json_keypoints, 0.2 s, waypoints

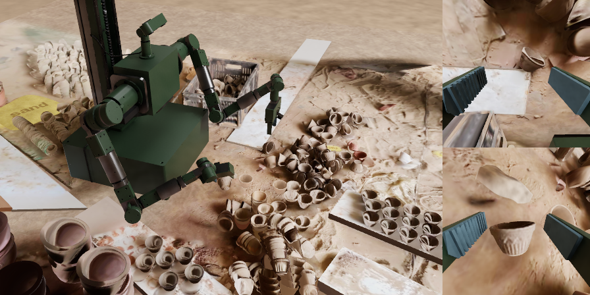R 349 -4 55, 10 66 -75, 92 23 32, 81. L 475 395 128, 0 0 -100, -2 -100 0, 86. Camera 873 -1470 1294, -28 78 -56, 94 34 0
{"right": {"points": [336.9, -82.7, 145.1, 302.5, -15.8, 38.9, 394.9, 7.5, 71.5]}, "left": {"points": [475.2, 394.9, 247.9, 474.0, 342.0, 127.9, 476.5, 447.7, 127.8]}}

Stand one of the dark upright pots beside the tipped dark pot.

{"right": {"points": [349.6, -86.6, 182.1, 323.7, -19.2, 76.6, 405.0, -1.4, 104.6]}, "left": {"points": [474.2, 392.9, 247.1, 473.0, 340.0, 127.1, 475.5, 445.8, 127.1]}}
